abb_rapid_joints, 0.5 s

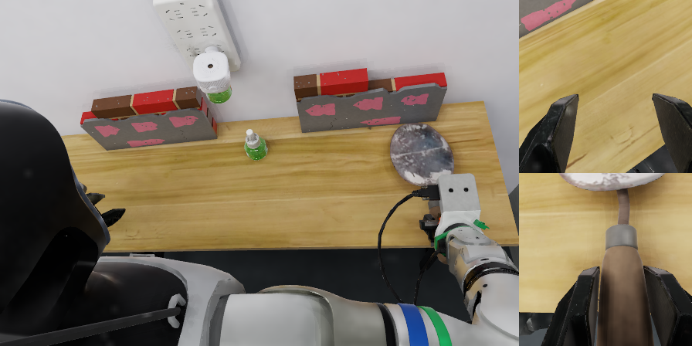R joints -6 -76 44 15 80 5 7, 231 -335 42, 59 7 -81, 9 -100 -3, 30. L joints 0 87 -44 -6 -62 -13 -8, 216 252 94, 66 -34 -67, -46 -89 0, 55. Camera -17 -189 717, 43 22 -88, 11 -97 -20
T_ROB_R: MoveAbsJ [-6.0,-75.5,44.3,14.8,80.4,5.4,7.2], vmax, fine, tool0;
T_ROB_R: g_MoveTo 30.4;
T_ROB_L: MoveAbsJ [-0.3,86.8,-43.6,-6.2,-62.4,-13.0,-7.9], vmax, fine, tool0;
T_ROB_L: g_MoveTo 55.0;

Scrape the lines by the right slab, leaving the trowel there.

T_ROB_R: MoveAbsJ [-5.8,-75.5,43.8,14.2,80.3,4.7,5.2], vmax, fine, tool0;
T_ROB_R: g_MoveTo 0.0;
T_ROB_L: g_MoveTo 55.9;
